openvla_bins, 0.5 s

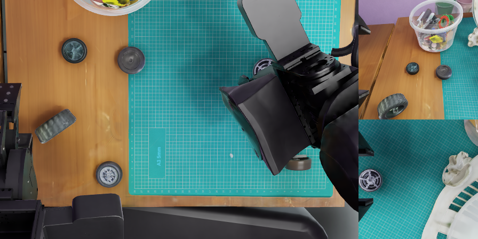R 120 -63 663, -11 -26 96, 87 -49 -3, 58. L -191 -9 579, -5 -70 71, -5 71 70, 77. Camera 712, 2 12 -99

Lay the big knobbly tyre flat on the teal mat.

130 127 128 128 129 128 142 136 138 142 119 68 167 186
